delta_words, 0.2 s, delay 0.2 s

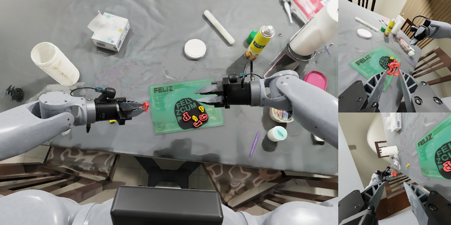R 96 600 231, -95 30 4, 29 94 -20, 42. L -93 645 203, 86 46 21, 46 -53 -71, 29. Camera 825, 0 96 28, 100 0 0

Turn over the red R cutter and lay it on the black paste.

R left 82 up 18 near 21 tipnear 12 tipleft 17 open 1 L right 57 up 52 away 6 tipaway 15 cw 15 tipright 25 close 7
